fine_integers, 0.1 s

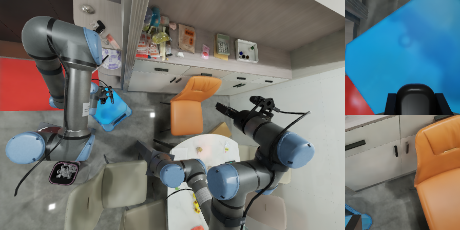R 374 -363 418, 48 1 -88, 0 -100 -1, 88. L 351 200 -297, 7 -15 -99, -90 -43 0, 33. Camera 175 28 878, 18 -33 -93, 28 -89 37
37356,-36273,41838,-30361,-21,-7780,8759,35072,19980,-29707,25755,-16175,2202,3346

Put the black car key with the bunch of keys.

37357,-36275,41842,-30361,-20,-7781,8760,35865,20631,-23614,25892,-16002,2220,0
